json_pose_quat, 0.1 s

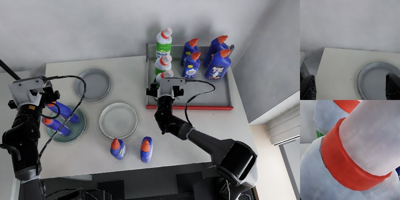R 422 -77 192, 89 -7 -45, -9 -100 -1, 67. L 355 353 346, 87 14 -47, 16 -99 0, 65. Camera 18 12 974, 39 -3 -92, -8 -100 0
{"right": {"position": [0.422, -0.077, 0.192], "rotation": [0.017, 0.852, -0.040, 0.522], "gripper": 0.067}, "left": {"position": [0.355, 0.353, 0.346], "rotation": [0.040, -0.854, -0.070, -0.514], "gripper": 0.065}}

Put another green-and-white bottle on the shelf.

{"right": {"position": [0.421, -0.080, 0.189], "rotation": [0.023, 0.854, -0.044, 0.518], "gripper": 0.043}, "left": {"gripper": 0.066}}
